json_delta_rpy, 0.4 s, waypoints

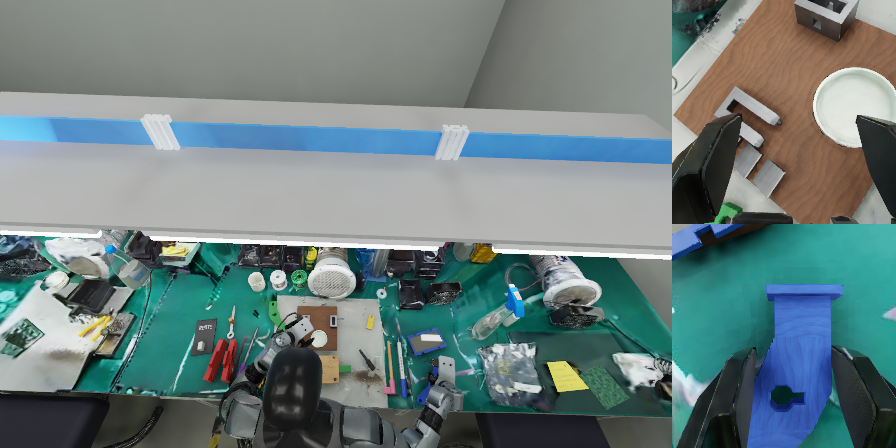R 181 -427 29, 51 -9 -86, -16 -99 1, 39. L 293 42 57, 54 -48 -69, -77 -61 -18, 66. Camera -48 -66 1090, 64 3 -76, 7 -100 2

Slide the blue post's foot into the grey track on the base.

{"right": {"position": {"x": 8.6, "y": 20.7, "z": 80.0}, "rotation": {"roll": -0.1, "pitch": -7.6, "yaw": 16.5}, "grip": 0.00}, "left": {"position": {"x": 47.7, "y": 33.5, "z": 10.0}, "rotation": {"roll": 14.6, "pitch": -24.4, "yaw": 3.8}, "grip": 0.55}}
